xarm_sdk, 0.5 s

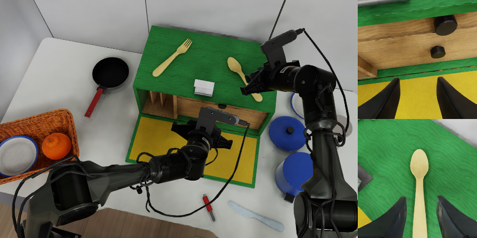R 508 -155 276, 50 43 -75, 65 -76 0, 35. L 388 -49 162, 73 -6 -68, -12 -99 -5, 41. Camera 12 -48 990, 42 8 -91, 20 -98 0
right.set_servo_cartesian([508.0, -155.4, 275.6, -179.9, -41.1, 40.4])
right.set_gripper_position(294)
left.set_servo_cartesian([388.3, -49.2, 162.3, -175.8, -46.9, -10.2])
left.set_gripper_position(347)

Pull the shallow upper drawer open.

right.set_servo_cartesian([508.0, -155.4, 275.6, -179.9, -41.1, 40.5])
right.set_gripper_position(286)
left.set_servo_cartesian([409.6, -84.2, 201.6, -179.8, -60.9, -4.0])
left.set_gripper_position(356)
